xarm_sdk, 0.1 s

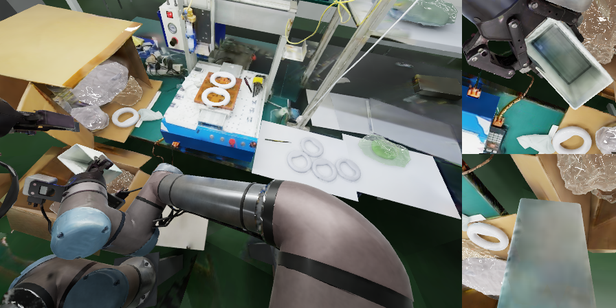R 334 372 279, 71 49 -51, -64 74 -20, 60. L 368 358 424, 49 -2 -87, 1 100 -2, 88. Camera 73 -1 760, 48 -13 -87, -13 -99 8
right.set_servo_cartesian([334.3, 371.6, 278.7, -158.9, 57.1, -120.9])
right.set_gripper_position(585)
left.set_servo_cartesian([368.0, 358.4, 424.0, -178.9, 29.3, -179.9])
left.set_gripper_position(850)

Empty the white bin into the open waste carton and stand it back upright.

right.set_servo_cartesian([305.9, 290.0, 283.4, -147.1, 48.5, -112.5])
right.set_gripper_position(200)
